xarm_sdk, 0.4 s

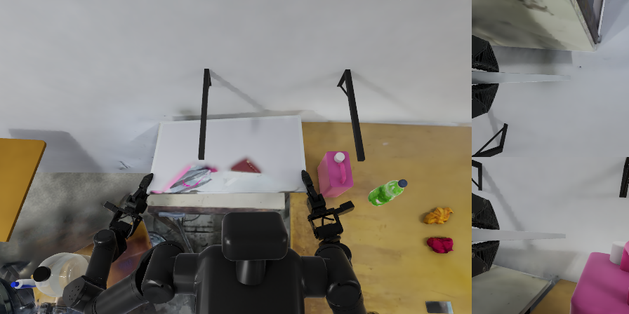R 392 -230 207, 95 26 -18, -14 -14 -98, 13. L 400 414 123, 93 -36 -9, 15 12 98, 13. Camera -2 25 1338, 38 2 -92, 2 -100 -1
right.set_servo_cartesian([392.0, -230.3, 207.4, -100.2, -5.5, -73.8])
right.set_gripper_position(121)
left.set_servo_cartesian([400.2, 414.1, 123.2, 95.4, 9.7, 70.0])
left.set_gripper_position(118)

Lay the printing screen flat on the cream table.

right.set_servo_cartesian([397.7, -222.5, 192.6, -99.3, -4.1, -73.9])
right.set_gripper_position(0)
left.set_servo_cartesian([405.3, 424.6, 119.9, 95.2, 9.0, 70.0])
left.set_gripper_position(0)
